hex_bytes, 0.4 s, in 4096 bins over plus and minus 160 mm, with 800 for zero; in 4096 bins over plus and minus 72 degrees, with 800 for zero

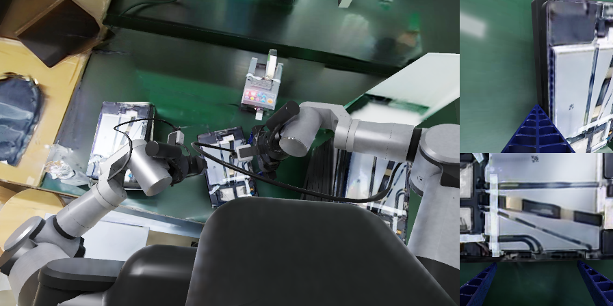R 74 837 185, -39 92 -8, -22 -1 97, 103. L -93 840 151, 34 92 18, 91 -37 16, 0. Camera 895, 0 97 24, 100 0 0

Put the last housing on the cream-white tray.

8678187A580080E80E00D8287FD77680480980CFFF
